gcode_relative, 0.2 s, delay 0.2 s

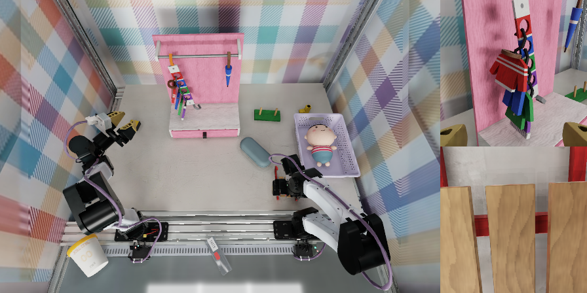R 152 -280 25, 18 -6 -98, -8 -100 5, 83. L 345 333 278, 76 -64 9, -65 -76 1, 57. Camera -161 1 954, 50 0 -87, -1 -100 -1

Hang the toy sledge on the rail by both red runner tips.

T1 G91 G1 X0.0 Y0.0 Z0.0 A0.0 B0.0 C0.0 S42.0
T2 G91 G1 X0.0 Y0.0 Z0.0 A0.0 B0.0 C0.0 S56.7
